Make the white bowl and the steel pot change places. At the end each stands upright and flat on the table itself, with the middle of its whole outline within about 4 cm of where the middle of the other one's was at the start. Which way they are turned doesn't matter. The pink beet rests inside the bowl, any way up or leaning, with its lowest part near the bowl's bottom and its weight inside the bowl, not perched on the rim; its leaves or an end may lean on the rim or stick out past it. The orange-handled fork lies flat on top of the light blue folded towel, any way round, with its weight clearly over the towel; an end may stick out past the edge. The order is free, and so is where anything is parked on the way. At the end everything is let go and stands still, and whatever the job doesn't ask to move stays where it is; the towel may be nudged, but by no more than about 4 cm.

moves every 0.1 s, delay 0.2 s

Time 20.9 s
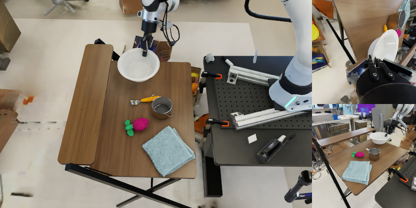C558 R485747473483583447473444421012e586629460

R496502502
R496502501
R495502501
R495502501
R507501498
R519500495
R541499489
R560496483
R574491478
R582486475
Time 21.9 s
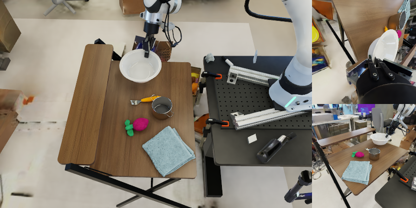C558 R490749472483582446472443423012e588625460

R585484474502498501490
R587484473502498501490
R580490474503498501490
R573496476503498501490
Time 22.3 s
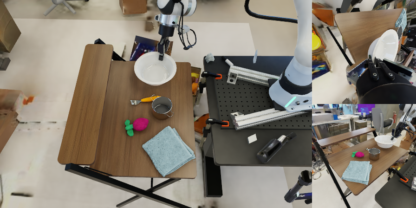C558 R511748467483581445472442424012e596614459

R554509481503498502490
R536519486503498502490
R520521491503498502490
R509519494502498502490
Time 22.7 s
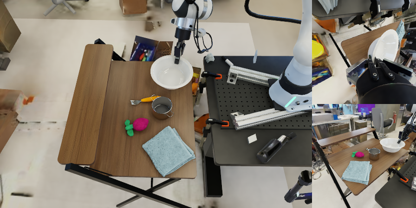C558 R528751463483582445472443423012e602606457

R503512496502498502490
R500507498501498502490
R499503499501498503490
R498500499502498503490
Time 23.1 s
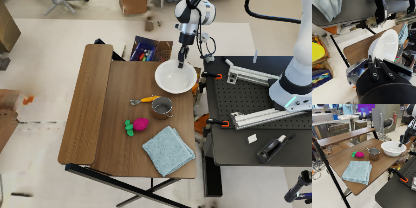C558 R531756461484582446471443423012e602607458

R498500499502498503532
R498500499501498502532
R500500499501499502532
R501501500501499501523
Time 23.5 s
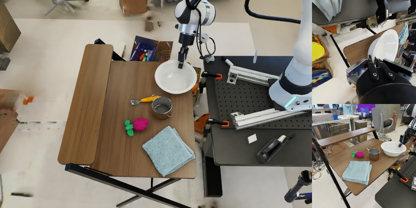C558 R530756461483583446473444422026e602607458

R502501500501500501514
R502501499500500500505
R502500499
hold
